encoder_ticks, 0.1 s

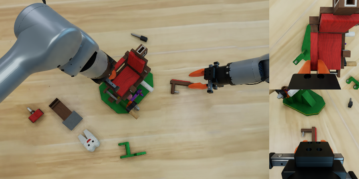R joints 7 119 -56 8 42 -63, 376 -200 39, 15 69 -71, 98 -22 0, 31. L joints -43 128 -127 73 0 1, 375 50 157, 18 -18 -97, -71 -71 0, 12. Camera 138 1 756, 30 -2 -95, -8 -100 0
2125,3400,1416,2138,2524,1327,31,1558,3506,606,2883,2052,2059,12

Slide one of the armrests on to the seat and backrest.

2125,3400,1416,2138,2524,1327,32,1558,3506,607,2882,2052,2059,25
